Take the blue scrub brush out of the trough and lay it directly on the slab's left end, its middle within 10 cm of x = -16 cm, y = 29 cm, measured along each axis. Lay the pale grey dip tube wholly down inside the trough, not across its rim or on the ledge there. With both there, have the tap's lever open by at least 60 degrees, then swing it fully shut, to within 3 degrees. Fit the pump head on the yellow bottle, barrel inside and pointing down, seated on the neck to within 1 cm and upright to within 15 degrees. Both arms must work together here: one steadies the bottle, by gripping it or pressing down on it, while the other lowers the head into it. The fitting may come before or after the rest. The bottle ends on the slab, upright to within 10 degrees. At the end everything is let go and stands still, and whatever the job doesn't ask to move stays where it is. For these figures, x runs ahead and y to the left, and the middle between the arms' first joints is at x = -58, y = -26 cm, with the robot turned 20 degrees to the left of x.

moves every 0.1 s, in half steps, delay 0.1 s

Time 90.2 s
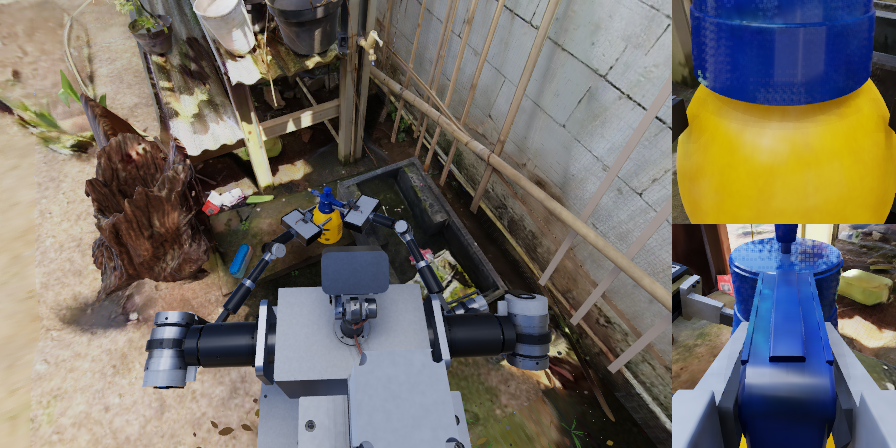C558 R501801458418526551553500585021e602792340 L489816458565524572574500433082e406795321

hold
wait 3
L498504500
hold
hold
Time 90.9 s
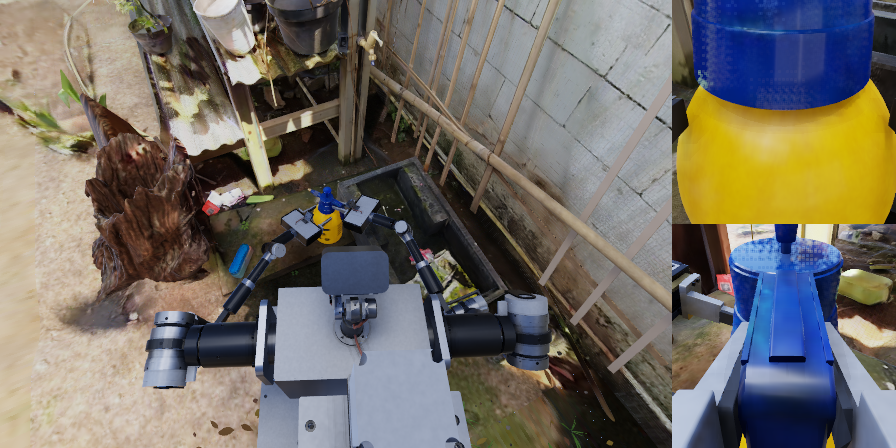C558 R501801458418526551553500585021e601792339 L489816458565524572574500433082e406795321

L500504498
hold
R500502500
R500504500
R500506500
R500506500
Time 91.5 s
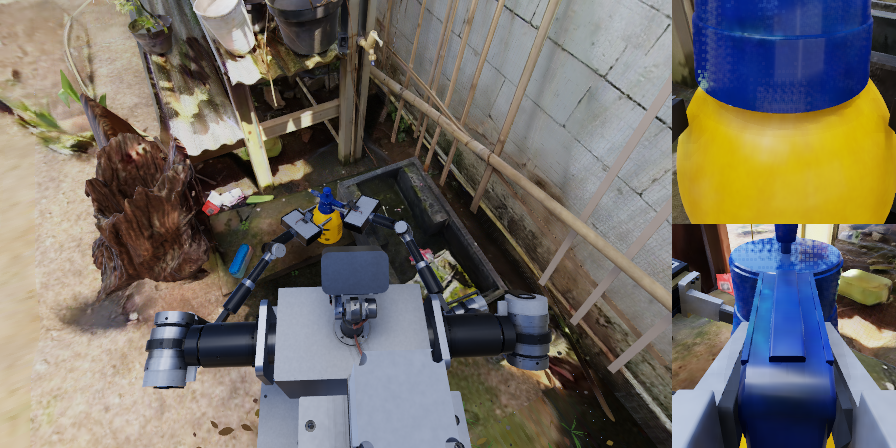C558 R501801458418526551553499585021e601792339 L489816458565524572574500433082e406795321

hold
R500500500
hold
R502500500
R504500502
R504500504
R504500502
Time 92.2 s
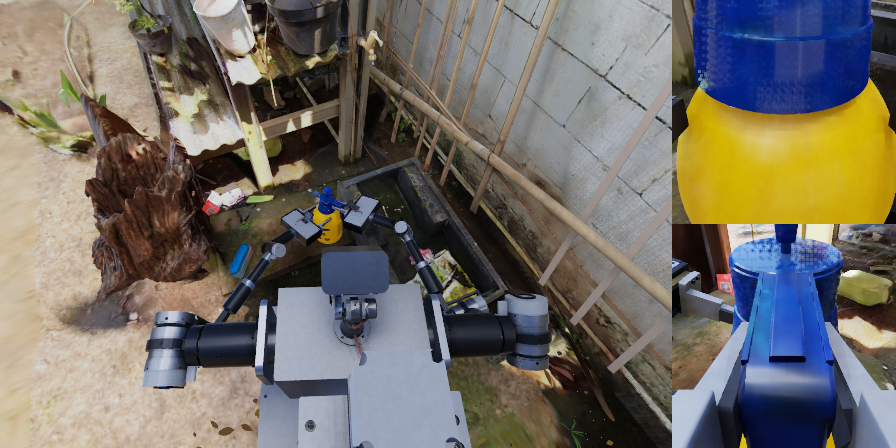C558 R501801458418526551553499585021e601792339 L489816458565524572574500433082e406795321

hold
R502500502500500500531
R502500502500500500531
R502500500500500500517
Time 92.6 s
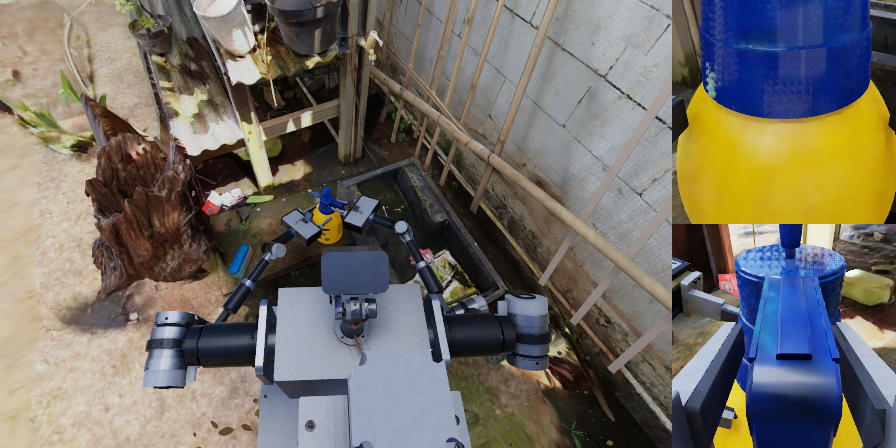C558 R501801457418526551553500585043e602792339 L489816458565524572574500433082e406795321

R502500500
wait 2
R517486489 L487488485
R535470478 L473472471
R556456467 L460458456
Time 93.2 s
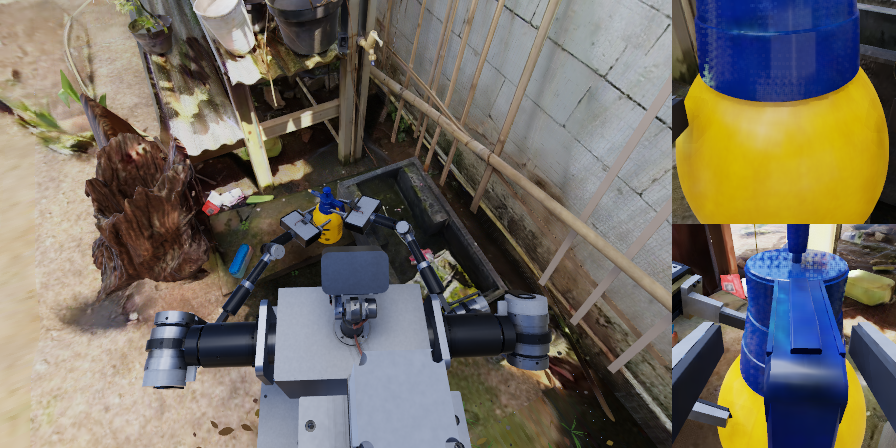C558 R503799455417526550552501585051e604792338 L487816455565526571574500433082e405796318

R568448461 L453444449
R572444460 L451442445
R570444460 L451442445
R560454465 L458452454
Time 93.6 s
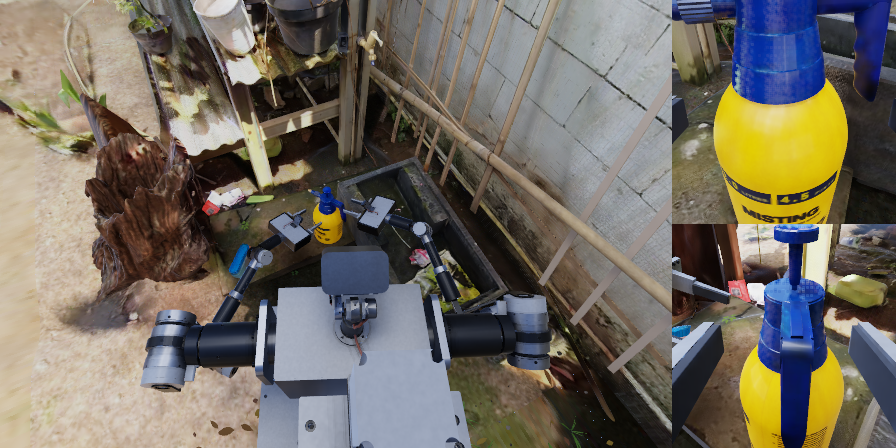C558 R516788447417525550552501585051e615794333 L478805445565526571574499433082e401798307

R549462473 L466462462
R527480485 L481480481
R508496496 L494496496
hold
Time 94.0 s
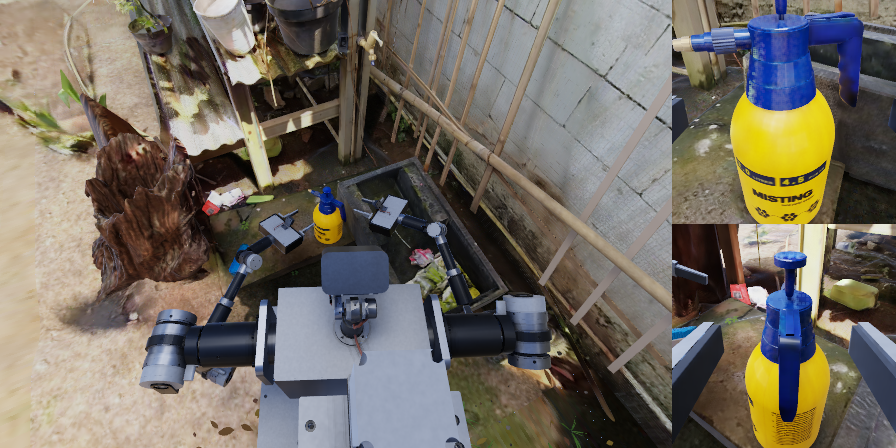C558 R524781443418525551552500585051e622795330 L472797439565525572574500433082e398798301

hold
hold
hold
hold
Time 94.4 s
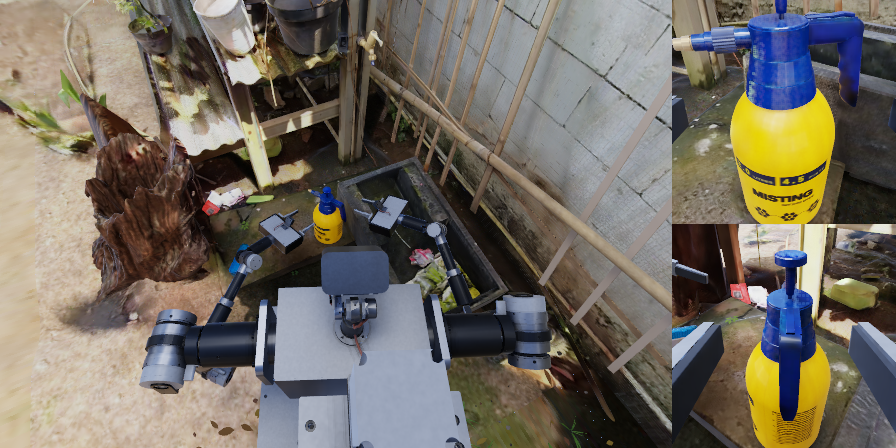C558 R524781443418525551552500585051e622795330 L472797439565525572574500433082e398798301

hold
hold
hold
hold
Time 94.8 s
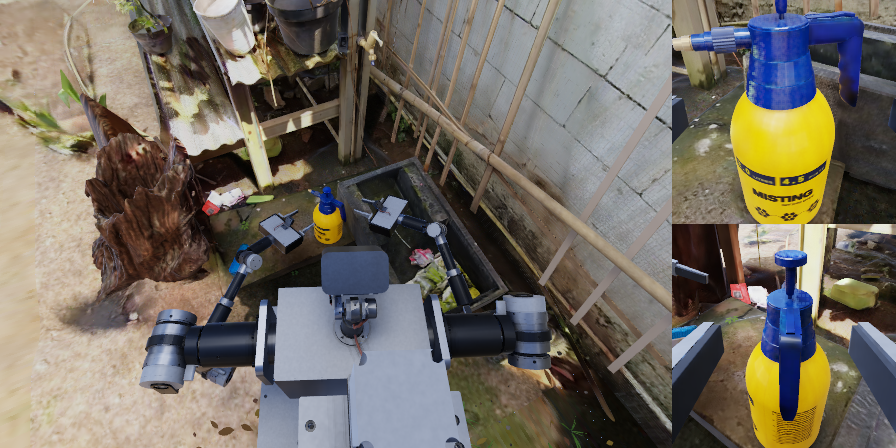C558 R524781443418525551552500585051e622795330 L472797439565525572574500433082e398798301

hold
hold
hold
hold
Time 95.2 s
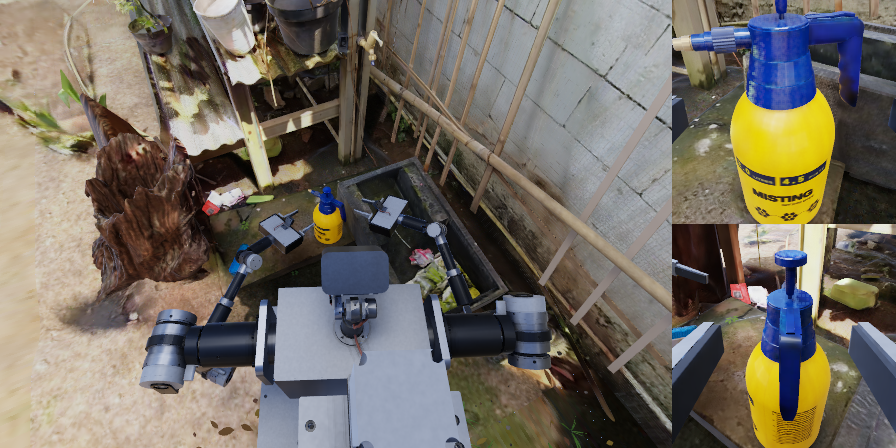C558 R524781443418525551552500585051e622795330 L472797439565525572574500433082e398798301

done
